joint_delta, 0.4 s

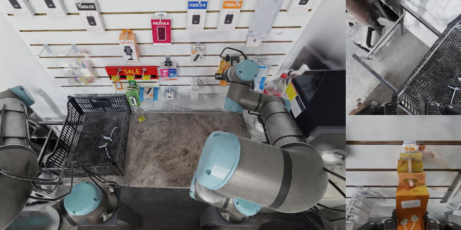R joints 72 -97 125 -157 -79 -195, 566 -300 464, 64 -2 -77, -1 -100 2, 36. L joints 127 -98 115 -112 -90 -183, 271 678 421, 7 6 -100, 64 -77 0, 37. Camera -128 -32 1162, 55 0 -83, 0 -100 0

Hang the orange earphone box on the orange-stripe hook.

R507466436677473490499 L500500500500500500499
